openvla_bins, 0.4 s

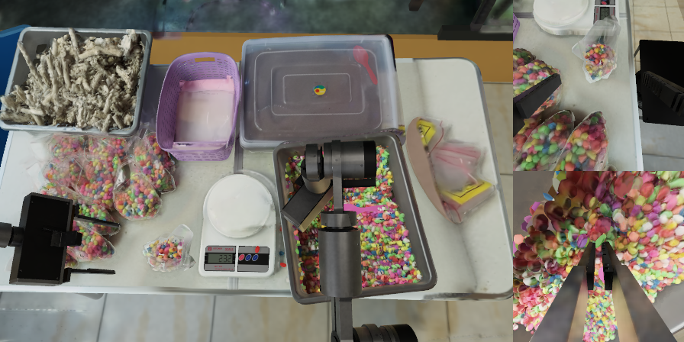R 142 70 913, 20 27 94, 64 -76 9, 7. L -301 159 882, 71 23 66, 3 93 -36, 91. Camera 964, -8 -36 -93

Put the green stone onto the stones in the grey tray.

131 129 130 128 127 128 7 128 128 128 128 128 128 255
